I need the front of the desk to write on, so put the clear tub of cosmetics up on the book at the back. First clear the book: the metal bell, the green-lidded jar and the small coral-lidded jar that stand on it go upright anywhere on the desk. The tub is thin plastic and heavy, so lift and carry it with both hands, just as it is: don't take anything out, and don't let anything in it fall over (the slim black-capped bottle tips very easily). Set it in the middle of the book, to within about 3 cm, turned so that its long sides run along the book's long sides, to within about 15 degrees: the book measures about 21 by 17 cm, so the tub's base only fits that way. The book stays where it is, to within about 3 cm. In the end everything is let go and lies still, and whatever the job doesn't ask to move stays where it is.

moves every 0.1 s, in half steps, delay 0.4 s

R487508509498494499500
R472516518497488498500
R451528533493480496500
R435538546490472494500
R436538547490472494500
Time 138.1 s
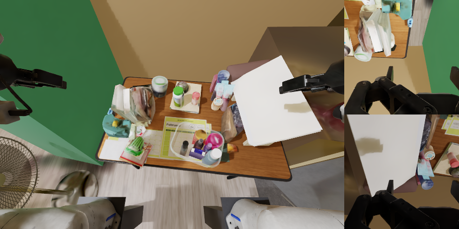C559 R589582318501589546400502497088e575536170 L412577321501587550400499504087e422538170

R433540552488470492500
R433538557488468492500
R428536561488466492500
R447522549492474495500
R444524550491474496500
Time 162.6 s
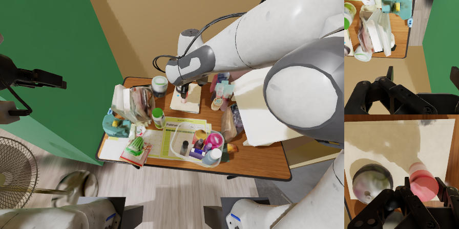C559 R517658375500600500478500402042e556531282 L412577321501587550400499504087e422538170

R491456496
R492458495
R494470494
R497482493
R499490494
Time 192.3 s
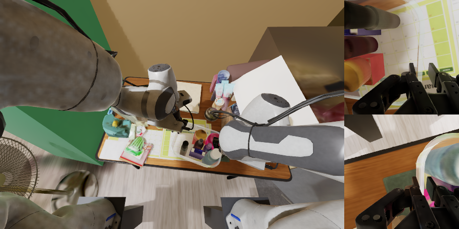C559 R552661291484598485408491538019e578510223 L504661320516597481409522535021e442518262

R500508507 L507512500
R500506507 L506510502
R500504504 L505506503
L504502505
L504498505500500500495
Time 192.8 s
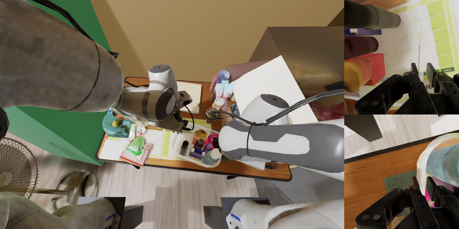C559 R552661291484597485407490536019e578510225 L504662320516597481409522535021e443518262

L502496504500500500495
hold
hold
hold
hold
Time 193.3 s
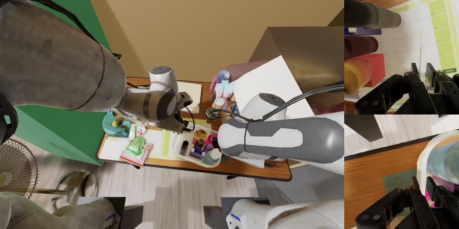C559 R552662292484597484407490535019e577510227 L505663320516597481409522535015e443519263

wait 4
R501496498502500501481 L497500498499500502484
R501496498502500501481 L497500498499500502484
R501498498502500501485 L497500498499500502486
R501498498500500500495 L499500497497500501492
R501498498500500500495 L499500497497500501492
R501498498500500500495 L499500497497500501492
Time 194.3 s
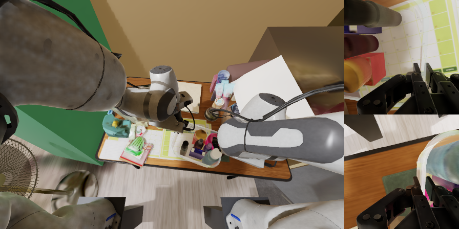C559 R552662292484597484407490535006e577510227 L505662320516597482409522535008e443519263

hold
hold
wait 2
R499496502 L497498501
R499494502
R499480502 L499490502
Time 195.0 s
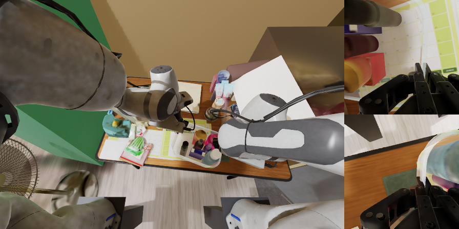C559 R552662291483597484407490535006e577510227 L505662320516597481409522535008e443519264

R501468503 L499482502
R501452503503500499495 L498464503503500499492
R503440507 L501448506506500499492
R505426508505502496495 L502426508509500497493
R505416508508502495494e503526373 L500410507511500498493
R503410507508502495494e499532371 L498400506511500498493
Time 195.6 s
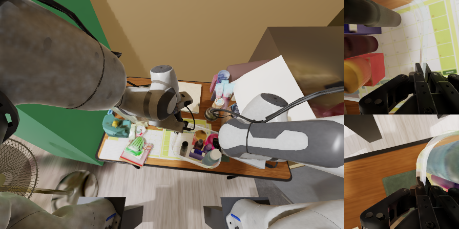C559 R552660291483597484407489535006e578510222 L504662319515597479409522534007e443518263

R503408507508502495494 L500396504511498498493
R503414507506500494494 L498404503509498497493
R505422508504500493494 L499410502508498495493
R505434508502500494494 L499426502508498495493
R506446509502500494494 L500438504507498497493
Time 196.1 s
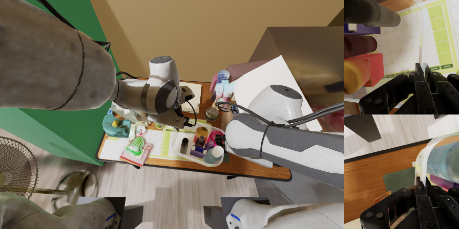C559 R552649291482597486407488535006e580513208 L505651320515597480409521536007e440516257

R505460510502500494494 L501454506507498497493
R507470512500500493494 L501464506505498496493
R507478512500500493494 L503472507505498496493
R509480513500500493494 L503476507505498496493
R509482513500500493494 L503478507505498496493
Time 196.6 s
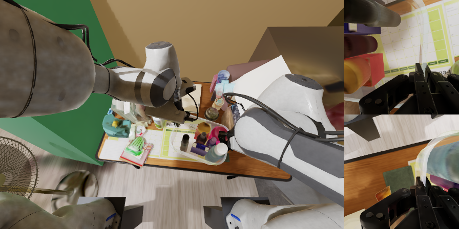C559 R552639290481598488407487535006e581518195 L504641319515597482409521536007e437513250

R509482513500500493494 L503478507505498496493
R507484512499500494494 L503480507505498496493
R506490509 L502484504
R505496503 L502492501
hold
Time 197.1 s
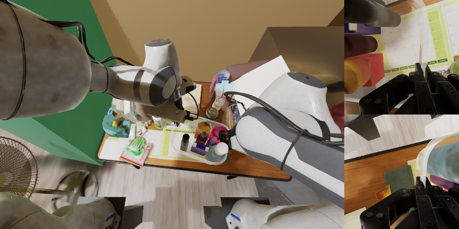C559 R552638291483598488407488534006e581519194 L505639320515597483409521536007e436512248

R503506499
R501506498 L499502497
R501506498
R501506498
R501506498
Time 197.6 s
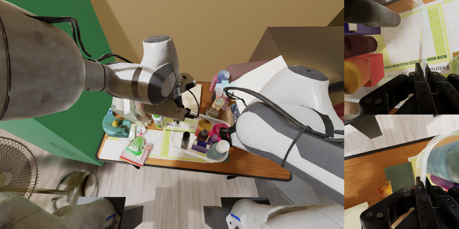C559 R552636292484598488407489534006e580519193 L505637321516597484409521535007e436512247

R502506501
R502504501
R502504501
hold
hold
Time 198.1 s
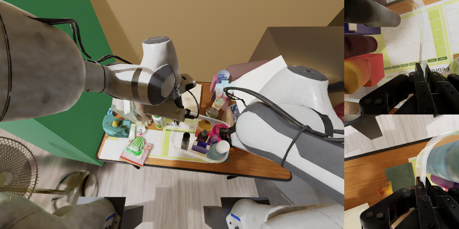C559 R552636292484598488407489535006e580518194 L505638320517597483409522535007e435512247

hold
hold
hold
hold
hold
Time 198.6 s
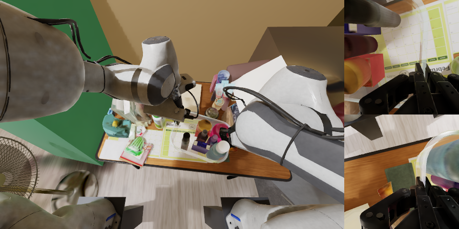C559 R552636292484598487407490535006e580518195 L505637320517597484409522536007e435512247

hold
R501502503 L500500500500498500493
R501502506501498498495 L499500502
R503502514500494500495 L498500503500494500493
R504500519500490500495 L495500504499490502493
R506500532500486500495 L492500509499484502493
R506498542500482500495 L490500512499480502493
R507498556499476502495 L488500516497476501493
R507498566499472502495 L484500518497470501493
R507498578498468503495 L483500522497466501493
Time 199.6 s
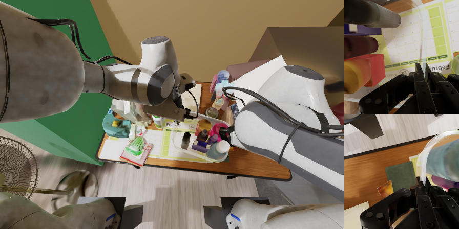C559 R553637293485598487406490533006e579517198 L505637321518597485409522534007e435512247

R506498587498464503495 L482502524499462502492
R505498596496462502495 L481502526499460502492
R503500602496460502495 L481502526499458502492
R500500607496458502495 L482502529499456502492
R498500610496456502495 L483502527499456502492
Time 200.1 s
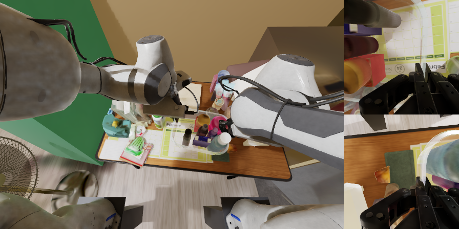C559 R555637304488598486402490519006e578512211 L503637324520597487405522521008e435512247

R498500582496468502495 L487502520499466502492
R496500581497468501495 L488502519499466502492
R494498584497466501495 L490502520499464502492
R494494565497472501495 L492502516499470502492
R491492573497470501495 L491502518497468501492
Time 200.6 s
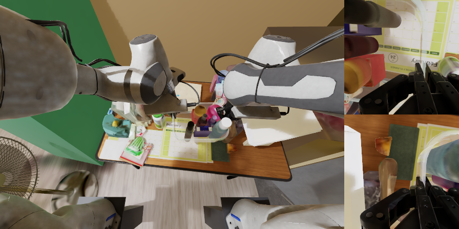C559 R556637322491598484401490495006e576510231 L501637329523597493403522497008e434512247

R490492582496466500495 L491502521497464501492
R492490564496472500495 L494502517499472502492
R490492575496468500495 L494502520499468502492
R488492582497466501495 L495504523499464502492
R484492595497460501495 L497504527499460502492
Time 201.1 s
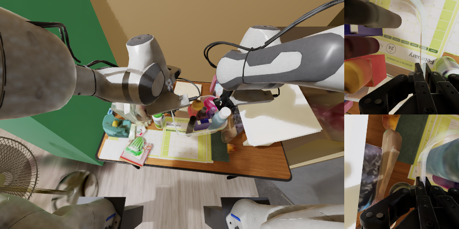C559 R555638335494598483403490478006e574511245 L500637331524597496405522480008e434512247

R482492602497458501495 L498506529499456502492
R479494607496456500495 L498506532498456503492
R476494608497456498495 L500508533498456503492
R474494611497456498495 L501510536500456504492
R474494611498456499495 L503510540500456504492
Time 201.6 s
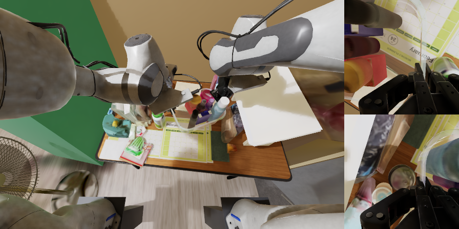C559 R554638347497598482409490461006e571514257 L500636334525597500410523463008e434512247

R473492613498456499495 L507510540500456504492
R474492611498454499495 L511510543500456504492
R473492613499454497495 L514512545500456504491
R471492612499454497495 L517512544500456504491
R469494611499454497495 L519514545500456504491
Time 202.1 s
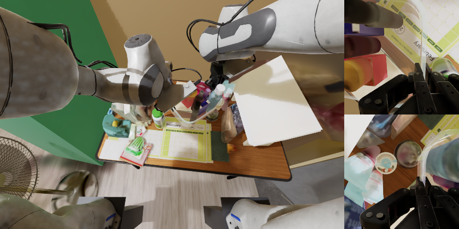C559 R549638364501598481421489440006e568521271 L500636338524597506423523441009e435512248

R468494610499454497495 L519516545500456504491
R464498608499454497495 L519520548501456503491
R461500608499454497495 L521524549501456503491
R461502606501456498495 L520528551501458503491
R461504601501458498495 L521530549501460503491
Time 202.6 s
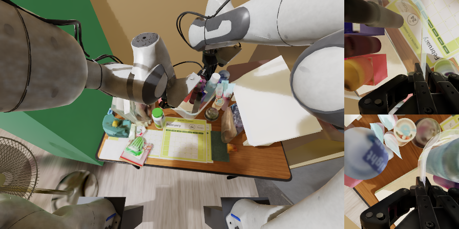C559 R543639383506598481441489420006e565532285 L503636344521597512442522422009e436514252

R471500579502468497495 L516528539501470503491
R471500572502470497495 L515530536501474503491
R472500565504472498495 L514528533501476503491
R474496559504474498495 L512526529500478504491
R474496555504476498495 L512526526501480506491
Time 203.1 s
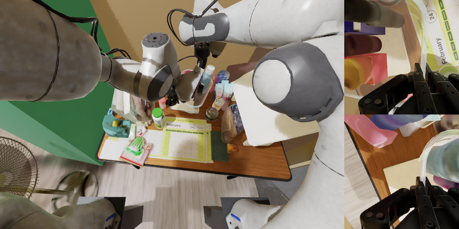C559 R538642395510598482457488410006e562544295 L506638350519597515459522411009e439515257

R477494551504478498495 L510526525502482504491
R477494547504478498495 L509526523502482504491
R479492541504482498495 L507524519502486504491
R481492538506482499495 L508524517501486503491
R481490538506484499495 L508524517501488503491
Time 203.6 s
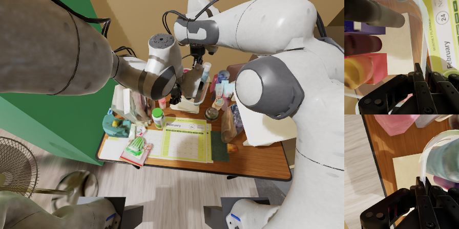C559 R535644402512598483467488406006e559553301 L508641354517597517468521408009e441517261

R480488535506484499495 L507522514502488504491
R480488535504484500495 L507522514502488504491
R479488532504486500495 L506522513502488504491
R483486527506486499495 L505522510502490504491
R484484525506488499495 L505520508501492506491
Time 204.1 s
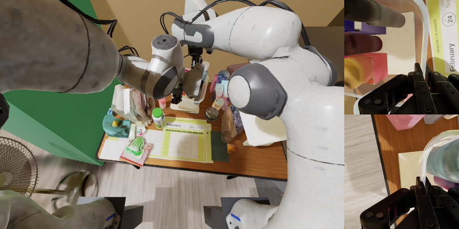C559 R534646405513598483472487405006e558559303 L509642356516597518474521406009e442519263

R485482524506490499495 L503518507500494504491
R486482522506490499495 L503518507500494504491
R485482519506490499495 L502518504500494504491
R485482519506490499495 L502518504500494504491
R485480516506490499495 L501516503500494504491
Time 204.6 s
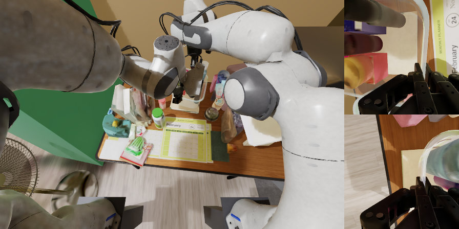C559 R533647406513598483474487404006e557562304 L510643357515597518476522405009e443519264

R485480516506490499495 L501516503500494504491
R485480516506490499495 L501516503500494504491
R485480516506490499495 L501516503500494504491
R484482518506490499495 L501518503500494504491
R484482518506490499495 L501518503500494504491
R484486518504490498495 L502526504501494503491
R484488518504490498495 L502532504501494503491
R482494517505490496495 L501544506
R482498517505490496495 L501552506
R479500518505492496495 L501560506500494500491
R478502516505492496495 L500566507
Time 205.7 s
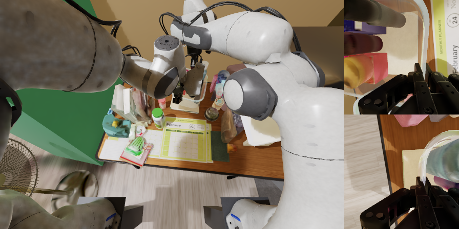C559 R533648407514598483475487404006e557563305 L510644357516597518476522405009e444520265

R475500517505492496495 L498566506
R473498516504492498495 L498566506
R471494515506492499495 L498558506
R472488513506494499495 L500552504
R472484513506494499495 L500548504
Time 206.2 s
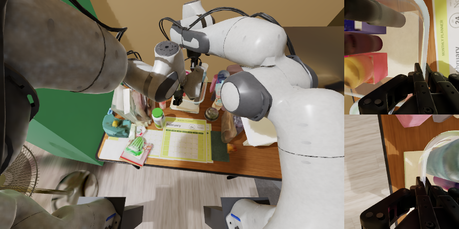C559 R534653407516597483475487404006e557566306 L510649358516597518476522405009e445521268

R472482513506494499495 L501544503
R472482513506494499495 L501542503
R472484513506494499495 L501544503
R474486512506494499495 L501544503
R472490510506494499495 L502546501
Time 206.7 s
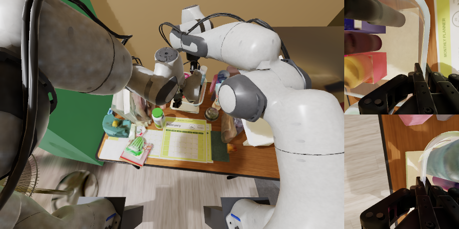C559 R534656408516597482475487404006e556569306 L510653358516597518477522405009e446523270

R472492510506494499495 L502548501
R472496510506494499495 L503548499
R474496512506494499495 L504546500
R474496512504494500495 L504544500
R474496512504494500495 L504542500
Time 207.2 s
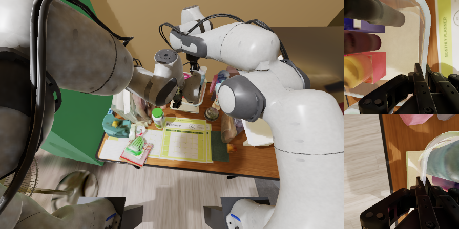C559 R534656408516597483476487404006e556569307 L509655358516597519477522405009e446524271

R474496512504494500495 L504540500
R474496512504494500495 L504540500
R474496512504494500495 L504536500
R476494508504494500495 L506530499
R478492508504496500495 L508526498
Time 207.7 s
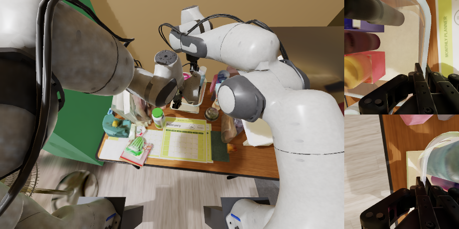C559 R534656408517597483476487404006e556570307 L509656359516597519477522405008e447524271

R483492504 L507526497
R487494501 L507526497
R491494499 L505526496
R495496497 L505526496
R495496497 L505526496
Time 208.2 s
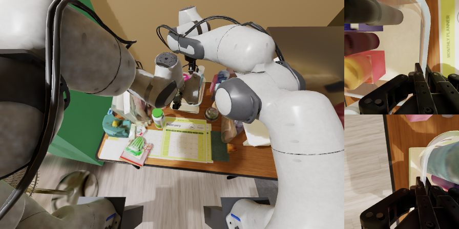C559 R532656409518597485478489403006e554571307 L509657359516597520479523405008e447525272

R496496495 L505526496
R498498496 L503524495
R498502496 L504524493
R498504496 L503522492
R498506496 L503522492
R498510496 L501520491
R499512497 L501520491
R500512496 L501520491
R500514496 L501520491
R500510496499500502518 L499514490497502501526
R500508496499500502518 L499510490497502501526
R500506496499500502517 L498508489497502501525
R503506492497500501507 L498504489497502501516
R503496492 L498488489497502501507
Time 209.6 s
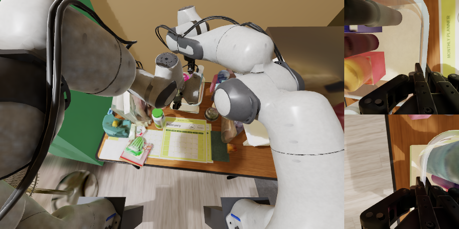C559 R531656410518597486478490403006e554571306 L509657359516597520479523405008e447525272

R503488492 L497476491
R502466494 L494458487
R501448491494500501500 L493442486
R503430492493500500500 L490420479
R503420492493500500500 L486406470
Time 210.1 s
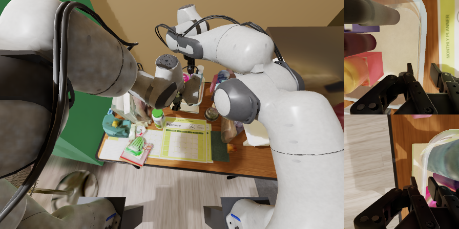C559 R530654411517598488478492403024e554571306 L509659359515597519479522405033e447525272

R504432493493500500500 L484394461
R502456497494500501500 L483392456494502501500
R503486499 L484408454493502500500
R504510498494500501500 L485422453493502500500
R507522497493500500500 L484436454493502500500
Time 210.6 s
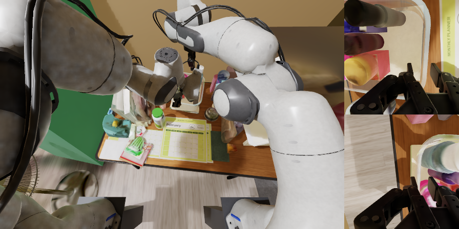C559 R530638412518598488478492403024e553572306 L509649360516597521479524405033e445522268

R508524495493500500500 L488446456493502500500
R509522494493502500500 L488452459493502500500
R507520493493502500500 L489458462493504500500
R508518491493502500500 L490466463493504500500
R508516495494500498500 L491470466493504500500
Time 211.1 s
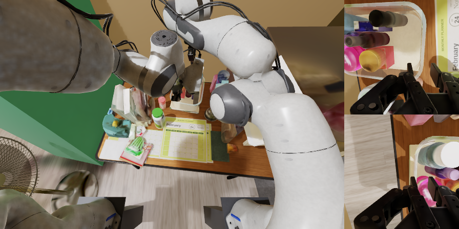C559 R529634413517598489479492403024e552577307 L508636357516596522480524405033e441517260

R505510496 L491470466493504500500
R503504499 L491468466493504500500
L492466464493504500500
L492468464493504500500
L491474466493504500500
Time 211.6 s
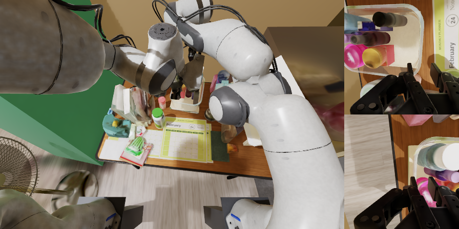C559 R530637412517598486478490403024e552579308 L508632356516596522480524405033e439515257

L492480469493504500500
L492484469493504500500
L493486470493504500500
L493486470493504500500
L492486476494504501500
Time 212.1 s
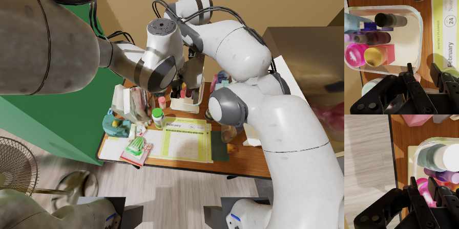C559 R530637412517598486478490403024e552580308 L507629356516596522480524405033e438515255

L491488485
L493494493
L496500500
hold
L502504504
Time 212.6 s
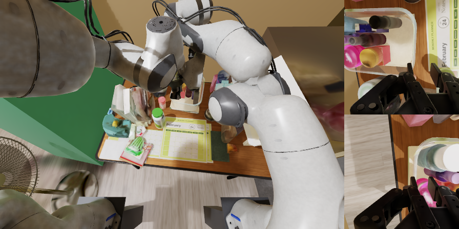C559 R530637412517598486478490403024e552580308 L507628352516597518479521405033e437514253

L503504502
L505502503
L504502505
L504502505
L504502505
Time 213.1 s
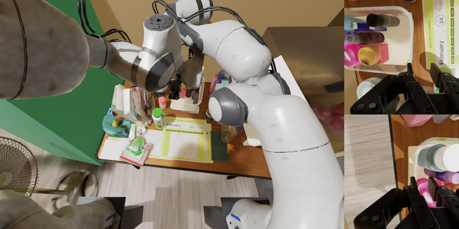C559 R530637412517598486478490403024e552580308 L506628351515597518478521405033e437513252

L504502505
L504502505
L504502505
L504502505
L504502505
L502500504
L502500504
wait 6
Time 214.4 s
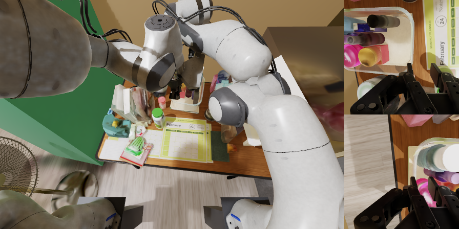C559 R530636411517598486478490403024e552579308 L507628352516597518478521405033e437514253

hold
hold
hold
hold
hold
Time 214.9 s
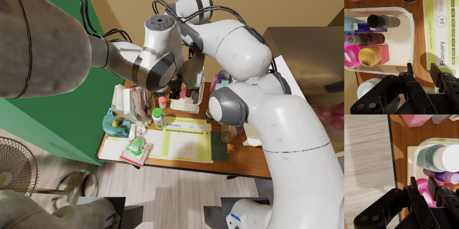C559 R530636411517598486478490403024e552579308 L507628352516597518478521405033e437514253

hold
hold
hold
hold
hold
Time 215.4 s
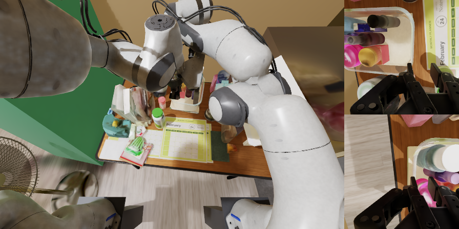C559 R530636411517598486478490403024e552579308 L507628352516597518478521405033e437514253

done
